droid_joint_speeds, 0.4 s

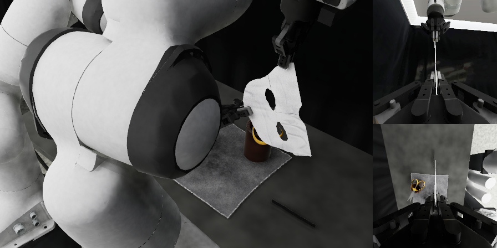R joints -7 -23 11 -120 9 97 47, 431 -180 457, 0 9 -100, -100 0 0, 5. L joints -25 36 9 -134 -120 53 119, 424 -107 281, 5 -80 60, -100 -5 2, 5. Camera -252 -496 941, 56 48 -68, 65 -76 0

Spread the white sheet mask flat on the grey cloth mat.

[0.00, 0.00, 0.00, 0.00, 0.00, 0.00, 0.00, 0.64, 0.00, 0.00, 0.00, 0.00, 0.00, 0.00, 0.00, 1.00]
